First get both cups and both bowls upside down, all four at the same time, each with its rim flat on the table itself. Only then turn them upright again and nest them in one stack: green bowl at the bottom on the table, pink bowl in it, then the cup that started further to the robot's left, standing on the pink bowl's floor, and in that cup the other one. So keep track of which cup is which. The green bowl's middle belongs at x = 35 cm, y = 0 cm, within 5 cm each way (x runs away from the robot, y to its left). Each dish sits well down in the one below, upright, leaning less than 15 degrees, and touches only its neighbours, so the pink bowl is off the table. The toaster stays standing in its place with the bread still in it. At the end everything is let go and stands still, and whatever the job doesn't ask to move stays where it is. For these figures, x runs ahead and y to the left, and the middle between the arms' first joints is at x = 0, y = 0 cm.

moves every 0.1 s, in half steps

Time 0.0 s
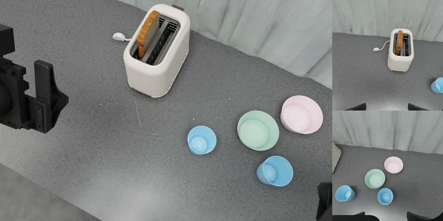C571 R571602249522569569595502468074 L454599289527565571594499465073

R497524509497500499468
R494546519493500498468
R492574526489500497482
R489606529480500498500
R490616527477502499500
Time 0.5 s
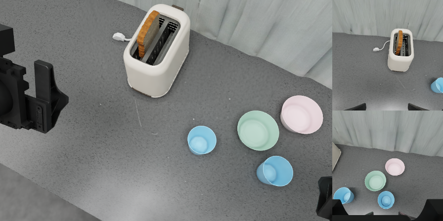C571 R570607253523569569595500469043 L454599289527565571594499465073

R492618528477502499500
R493612530480504498500
R494604527484504497500
R492610526482504497500
R492612526480504496500
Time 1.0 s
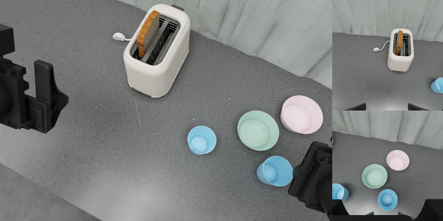C571 R569623259523574563595495470042 L454599289527565571594499465073

R491606524482504497500
R490612522482504497500
R489610518482504497500
R491606518482504496500
R492586507484502497500
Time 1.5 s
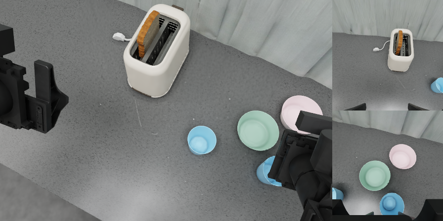C571 R567638266525578558595491471042 L454599289527565571594499465073

R492574503485502499500
R494566502487504498500
R494570500487504498500
R492566501487502498500
R492556501489502499500
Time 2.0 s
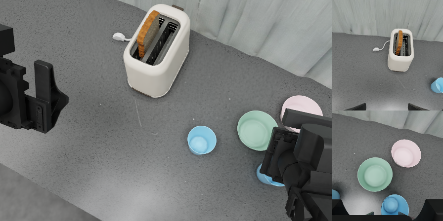C571 R566645268525580555595489472042 L454599289527565571594499465073

R493550498489502499500
R493550498489502499500
R493550498489502499500
R494548500489502499500
R494542500491502499500
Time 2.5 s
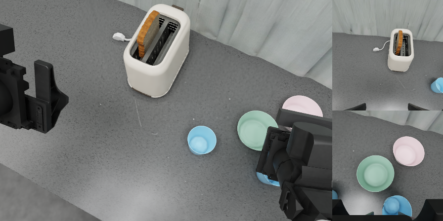C571 R566649268525581553595488472042 L454599289527565571594499465073

R496536499491504499500
R496528499493504498500
R496526499493502498500
R494528496494502500500
R496528495494502500500
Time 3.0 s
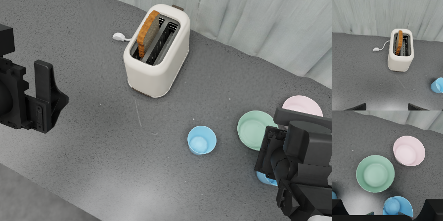C571 R566650269526581552595488472042 L454599289527565571594499465073

R496524495494502500500
R498516494
R499508496
hold
hold
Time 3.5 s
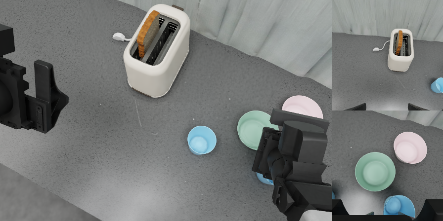C571 R565653268527582550595487471042 L454599289527565571594499465073

hold
R497522497
R496544495
R497566492
R499580484
R501572485
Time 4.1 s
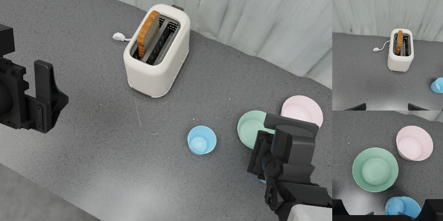C571 R565662268527583550595487471042 L454599289527565571594499465073

R506558492
R506532498
R504516501
R505506496
R504508492
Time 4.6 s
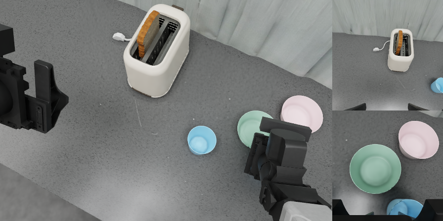C571 R565666269527582551595487471042 L454599289527565571594499465073

R504510488 L508508499495500491500
R504510486 L516518499488500483500
R502510487496500501460 L524526496484498476500
R501508489496498501460 L528534497480498471500
R500504494498498501473 L530544496477498468500
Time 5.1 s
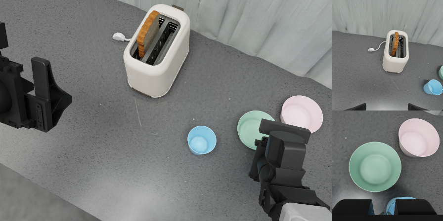C571 R565667268527582551595487471004 L456598289533564569593489465073

R501502496498498501495 L532554496472498467500
R499502496 L534564493468500466500
L535564492468500466500
R499472496 L535560491470500466500
R499442498 L535556491470500466500
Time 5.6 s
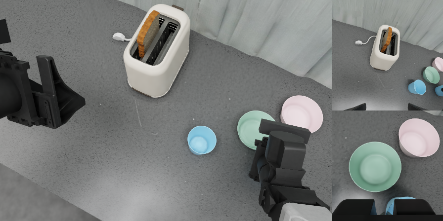C571 R565667268527582550595487472003 L461604289545565562589468468073

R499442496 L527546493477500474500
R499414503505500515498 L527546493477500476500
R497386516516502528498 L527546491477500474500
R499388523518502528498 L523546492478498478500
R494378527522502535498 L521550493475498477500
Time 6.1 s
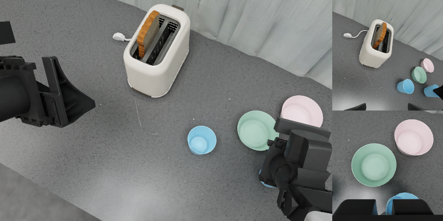C571 R566657266520584550595495470000 L465608288553563557584454471073

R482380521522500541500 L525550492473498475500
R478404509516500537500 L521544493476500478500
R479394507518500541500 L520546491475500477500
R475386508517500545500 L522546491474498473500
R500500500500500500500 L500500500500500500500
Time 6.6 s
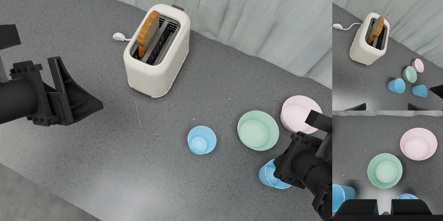C571 R566646268503583556594518469000 L468611288560560552578442476073

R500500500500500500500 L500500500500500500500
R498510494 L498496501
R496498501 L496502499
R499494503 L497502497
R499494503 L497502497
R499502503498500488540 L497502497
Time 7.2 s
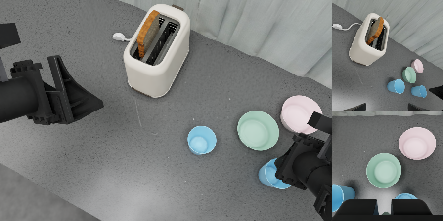C571 R566647267503583556593517469004 L468611289561560553578442476073

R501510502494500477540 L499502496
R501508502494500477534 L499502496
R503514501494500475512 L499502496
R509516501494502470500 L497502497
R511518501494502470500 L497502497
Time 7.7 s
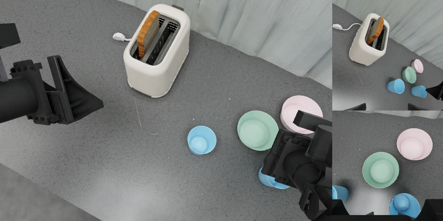C571 R565649267513584553595504470042 L468611289561560553578442476073

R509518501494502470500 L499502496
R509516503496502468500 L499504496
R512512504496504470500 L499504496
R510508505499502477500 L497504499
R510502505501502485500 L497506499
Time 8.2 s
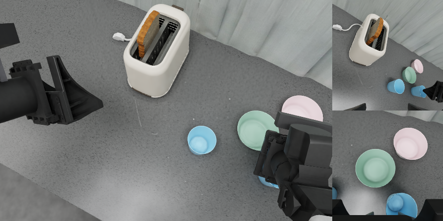C571 R565652266524584549595490470042 L468610289561559553578443475073

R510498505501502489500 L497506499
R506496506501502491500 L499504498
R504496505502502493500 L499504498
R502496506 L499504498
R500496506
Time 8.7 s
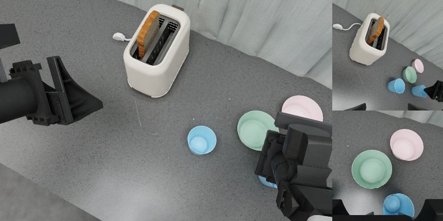C571 R567652266528583549594487469042 L468611288560560553578443476073

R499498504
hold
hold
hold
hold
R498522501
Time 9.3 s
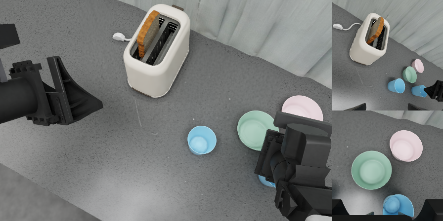C571 R567652267529582550594486469042 L468611288560560553578443476073

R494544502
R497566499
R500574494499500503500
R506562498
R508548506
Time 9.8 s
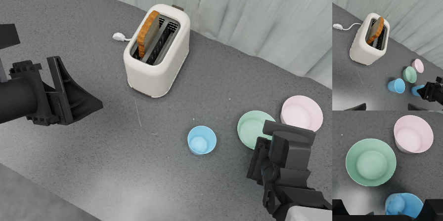C571 R566665265528584547594485470042 L468611288560560553578443476073

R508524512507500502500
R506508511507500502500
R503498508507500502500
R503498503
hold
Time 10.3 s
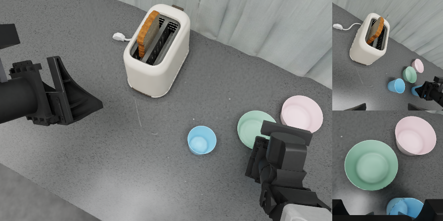C571 R566667267529582550594485470042 L468611288560560553578443476073

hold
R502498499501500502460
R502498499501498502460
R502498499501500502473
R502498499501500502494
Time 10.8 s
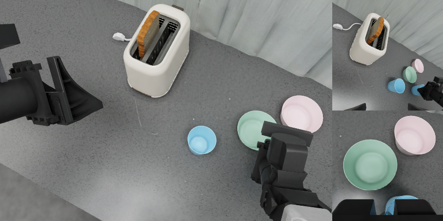C571 R567668267529582550594485469003 L468611288560560553578443476073

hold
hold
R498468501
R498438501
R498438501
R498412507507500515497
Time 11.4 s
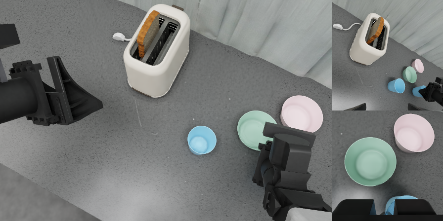C571 R566665265527583548594486470003 L468611288560560553578443476073

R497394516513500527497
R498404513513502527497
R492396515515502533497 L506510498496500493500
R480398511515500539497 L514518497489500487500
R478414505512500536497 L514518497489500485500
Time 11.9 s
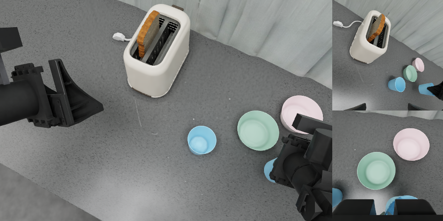C571 R568650267513583554595506469003 L468613287560561551578442477073

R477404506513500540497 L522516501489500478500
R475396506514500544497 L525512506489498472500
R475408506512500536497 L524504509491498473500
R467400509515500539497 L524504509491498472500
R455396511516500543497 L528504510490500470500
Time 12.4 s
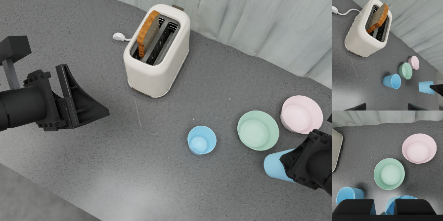C571 R566638268495580560591529469003 L471618286565560546573433484073

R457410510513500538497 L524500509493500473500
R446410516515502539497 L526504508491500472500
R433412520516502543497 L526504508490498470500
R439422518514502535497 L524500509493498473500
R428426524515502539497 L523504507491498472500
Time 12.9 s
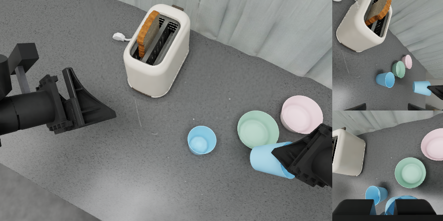C571 R558629270479573565581550470003 L474622285571556542565424491073

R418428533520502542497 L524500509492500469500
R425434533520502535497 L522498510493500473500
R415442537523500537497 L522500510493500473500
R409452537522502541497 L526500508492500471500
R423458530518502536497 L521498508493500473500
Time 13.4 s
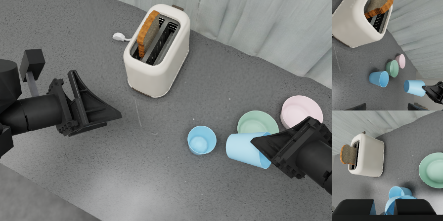C571 R545625275465562570567569473003 L477625285577550539555417497073

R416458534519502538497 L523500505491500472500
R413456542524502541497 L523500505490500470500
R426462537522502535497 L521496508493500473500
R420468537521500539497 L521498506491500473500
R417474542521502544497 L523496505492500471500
